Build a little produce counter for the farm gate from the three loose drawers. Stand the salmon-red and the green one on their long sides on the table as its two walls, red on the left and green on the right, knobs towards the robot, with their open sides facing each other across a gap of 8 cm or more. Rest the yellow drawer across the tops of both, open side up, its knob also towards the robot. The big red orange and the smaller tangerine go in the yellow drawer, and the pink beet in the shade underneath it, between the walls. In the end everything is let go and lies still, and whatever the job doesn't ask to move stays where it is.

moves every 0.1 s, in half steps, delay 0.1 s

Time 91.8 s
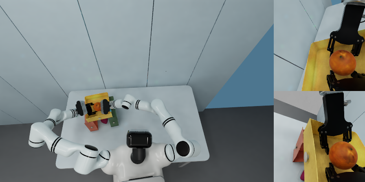C559 R429788387435571525493461592057e530712346 L418788385548571552533540415055e382693302

R514504513 L484502504
R510502511 L488502505
R510504511 L488500505
R510504511 L488500505
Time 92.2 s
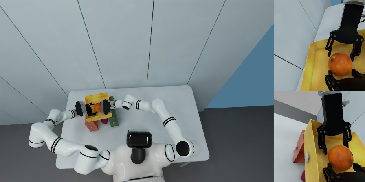C559 R429788387435571526493460592062e531712347 L418788384548571552533540414061e382693301

R511506509 L488500505
R507504504 L489500503
R505502503 L492500502
L496500502
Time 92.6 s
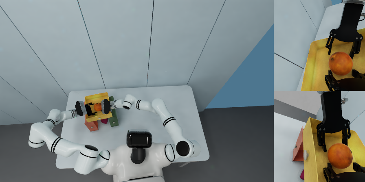C559 R430788388435571526493460592062e531711347 L417788385547571552533540415061e382693301

hold
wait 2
R515476495 L489476487
R529452489 L479452476
R544420489 L466428464497496501500
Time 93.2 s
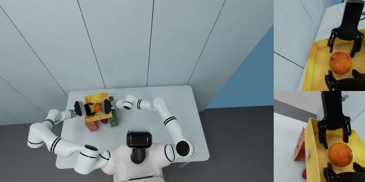C559 R432787386436572525494462592062e534708348 L415785383547571552533540415061e382690299

R554404487 L460414453497492498500
R553410489499496497500 L469432461493486496500
R550426494496496495500e555458509 L481460468490478494500
R543440493493500496500e546472504 L494472475490478494500
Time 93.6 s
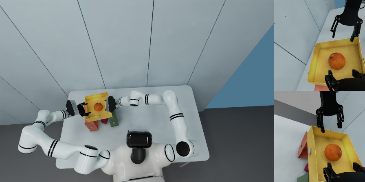C559 R442771382436573523491463592062e545695352 L410771376545572553541536416061e384677292

R554470487492498493500 L494474475488474493500
R561490483492496493500 L495476474484470491500
R564510482492498493500 L490488469484468491500
R563522484495498493500 L486496469485468494500
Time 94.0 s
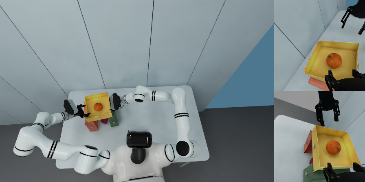C559 R452765379439577518487468594062e554691353 L409767371539574554559525423061e387669288

R561532483497498494500 L480512463485466494500
R558536483499498495500 L476522463484466495500
R554540483499498495500 L471538458484464495500
R551540484499498495500 L471542458488466497500
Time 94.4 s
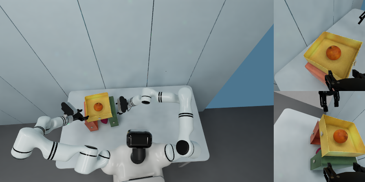C559 R464772375442580515484470594062e563692353 L405769364530578555577514438061e390663285

R550542485499498495500 L468548456486468496500
R550542485500498496500 L467550457488470497500
R550544485500498496469e538526494 L469552459488468497500
R550544483500498496469e536528493 L472552456487466495500
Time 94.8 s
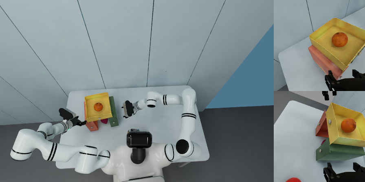C559 R474781372445582514481471594057e569694352 L399778356519583553589508456061e389664283

R550546483499498495479 L471550458488466497500
R548546482499498495495 L472552456486466496500
R544546484500498496500 L472554453487464495500
R546548481500498496500 L472552456489464496500e482534483
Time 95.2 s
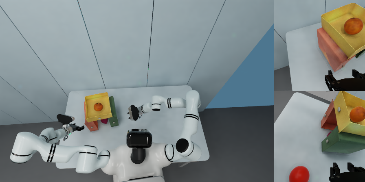C559 R484790368448585513478472593031e576699350 L392788348508587549598504478061e387669281

R544548480498498496500 L475554451484462495500
R542548480498498496500e532542484 L473550454485466498500
R541550482500500496500e533548482 L486532476492476498500
R542556476499500495500 L494522483495484497500
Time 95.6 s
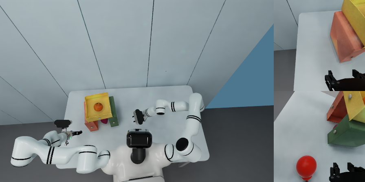C559 R493800365451586513476472593031e581704348 L386797340498591542600501503061e384675279

R539558472 L495518485497486498500
R535554476499498497500 L494516487497488498500
R531556474498498496500 L496518484495488497500
R528556477e522556471 L492516486497488498500
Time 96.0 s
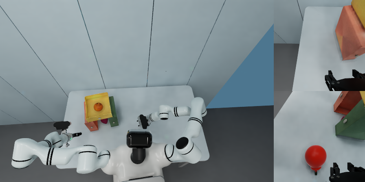C559 R502811361454588512474474593031e586712345 L385801337495592539599500513061e382678278

R527558478499500497500e522562466 L494516490497488498500
R531564472496502495500 L494518487496488500500
R516538481 L497510494498494499500
R510530487 L500508496498496499500
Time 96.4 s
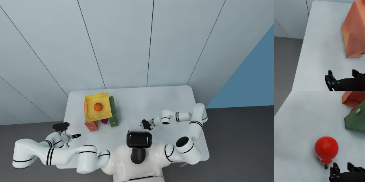C559 R507822356457590511472475593031e590722340 L383804335492593536598500521061e382680278

R511532490e512538472 L496510491498492499500
R516538484499500497500e511542469 L498510492498492499500
R510524487 L499508495e499502506
R503520490 L500506496498496499500e499500509
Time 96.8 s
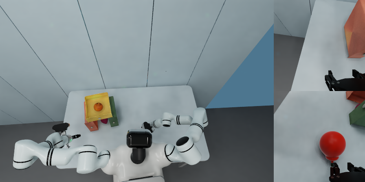C559 R510828354457590511472475593031e591727336 L382805334491593535597500526061e381681278

R499520497 L500504500
R500520496 L498504499498498499500
R498516496e500522484 L499504497
R499514497e500524484 L500502500500498500500
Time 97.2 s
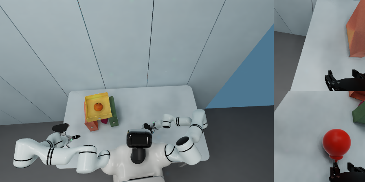C559 R511831354458590511471475593031e591730334 L381806333490594534596500528061e381682279

R499514495 L500502500500498500500
R500512496 L502504497498496499500
R499512497 L503506495
R499510497 L504504498
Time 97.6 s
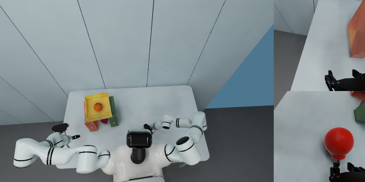C559 R511834353458590511472476593031e591732332 L381807333490594533595500530061e381682279

R497504498 L503502499
hold
hold
hold
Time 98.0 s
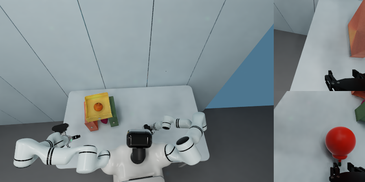C559 R511835353458590511472476593031e591733332 L381807333490594533595500530061e381682279

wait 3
R496504500498504499500
R492510498496508500500
R492510493496508500500
R496512495
R495514497
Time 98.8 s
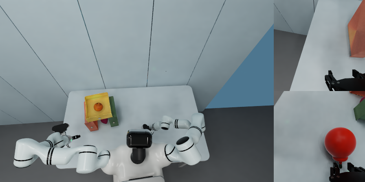C559 R509836352458590511476478594031e589735331 L381807333490594533595500530061e381682279

R494514499
R491514499
R491514499e493518489
R494510499e495518488
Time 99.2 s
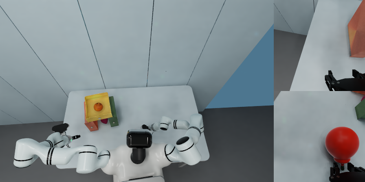C559 R508839353458590511476477594031e588737331 L381807333490594533595500530061e381682279

R497508494497500501470
R499506495497500501470
R498502499500500500482
R497500501500500500495
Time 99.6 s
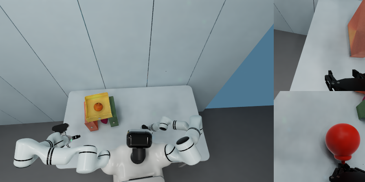C559 R507840353458590510476478595006e587739330 L381807333490594533595500530061e381682279

hold
hold
hold
hold
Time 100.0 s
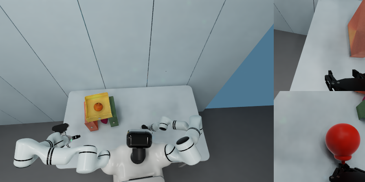C559 R507840353458590510476478595005e587739330 L381807333490594533595500530061e381682279

R498476499
R496452500502498501496
R478422510511488502496
R468410516519480499496
R454398519522474501496
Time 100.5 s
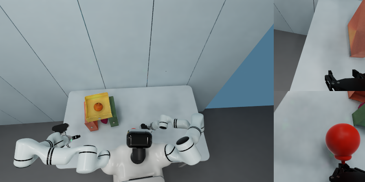C559 R504829353457590512472474593005e588735332 L381807333490594533595500530061e381682279

R455398518524474502496
R453398521524474502496
R451400520525474501496
R471438513516484500496
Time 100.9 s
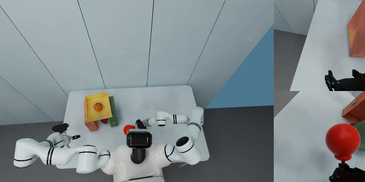C559 R494809356453586518457460581005e587728338 L381807333490594533595500530061e381682279

R491480504506494501496
R506502501
hold
hold
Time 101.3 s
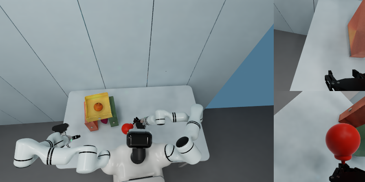C559 R492804358451585520454456577005e585724341 L381807333490594533595500530061e381682279

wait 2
R477462512511492502496
R454422524520482502496
R436402534525478505496
R438408538527478504496
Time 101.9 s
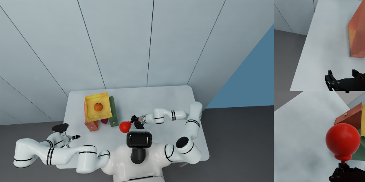C559 R486794361448583523449449569005e582720344 L381807333490594533595500530061e381682279

R435414543527480504496
R432418546526482503496
R430420552525484505496
R428422553526484506497
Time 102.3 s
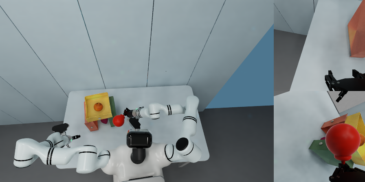C559 R473778369442576530442436551005e574711350 L381807333490594533595500530061e381682279

R436436550522488506497
R443448543519490504497
R450456538516492505497
R451456536516492505497
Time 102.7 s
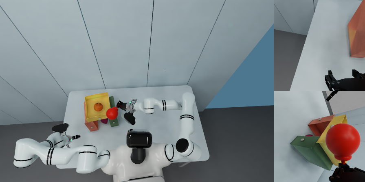C559 R462766379437569536441428535005e567706352 L381807333490594533595500530061e381682279

R453462537517492503497
R450462538520492502497
R447466539521490500497
R447468539522490501497
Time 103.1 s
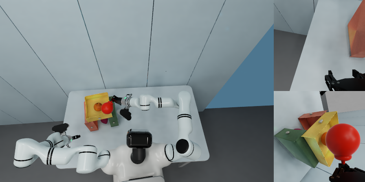C559 R452758387434563541440423522005e561703353 L381807333490594533595500530061e381682279

R448472541526490499497
R448478541528488496497
R450486542531486495497
R451492541532486493497
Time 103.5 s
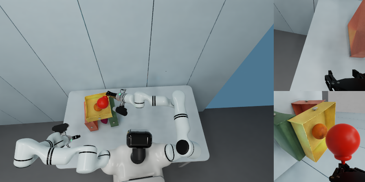C559 R443753397432556547438422502005e553702353 L381807333490594533595500530061e381682279

R459504539534486490497
R460506537534486490497
R469518537531486486497
R472524537531486483497
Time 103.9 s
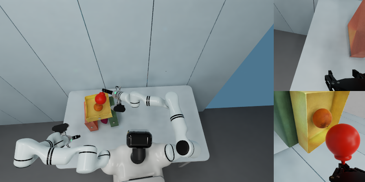C559 R436754405431549553433430477005e546704352 L381807333490594533595500530061e381682279

R474528533530484485497
R472532528531484486497
R477536519530486485497
R482540508522486485497
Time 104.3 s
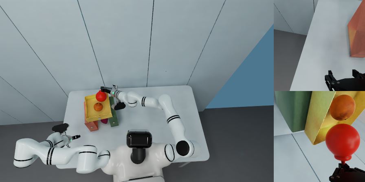C559 R431760413430544556429446455005e539708350 L381807333490594533595500530061e381682279

R486534504516490489497
R489524503512494495497
R490522497506494497497
R499524497505496496497
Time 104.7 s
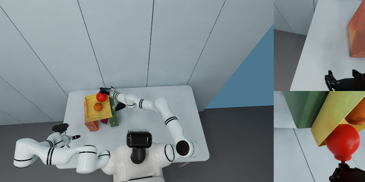C559 R429766414429542557429456445005e535712348 L381807333490594533595500530061e381682279

R500516500
R498518499504498498497
R498518499
R497516498504498498497
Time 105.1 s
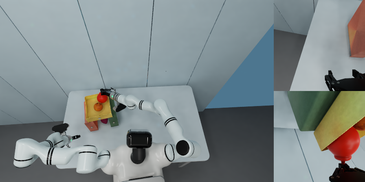C559 R429769414429542557429460442005e534715347 L381807333490594533595500530061e381682279

R498510499503498499527
R500506500500500500527
R502504501498502499520
hold
